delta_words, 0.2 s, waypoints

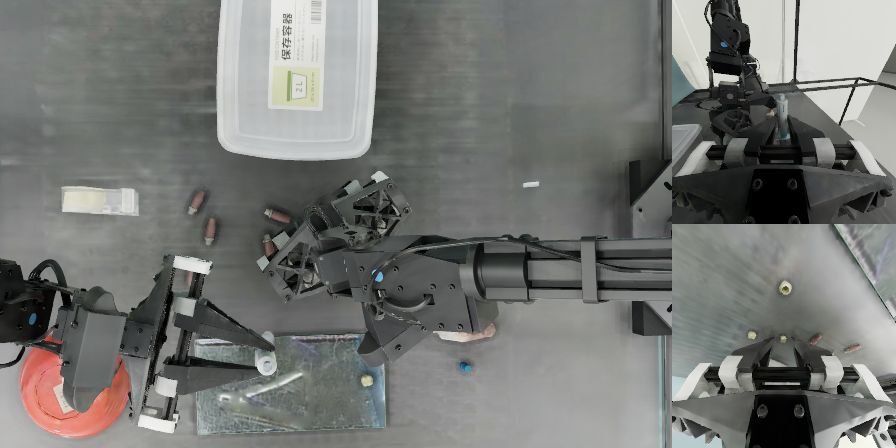R 48 844 13, -16 97 20, -81 -1 -59, 24. L -10 723 -112, 98 1 -21, -21 0 -98, 15. Camera 859, 8 100 1, 100 -8 0

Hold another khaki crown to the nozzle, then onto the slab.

R left 1 up 9 tipaway 0 close 24 L near 1 tipaway 0 close 15
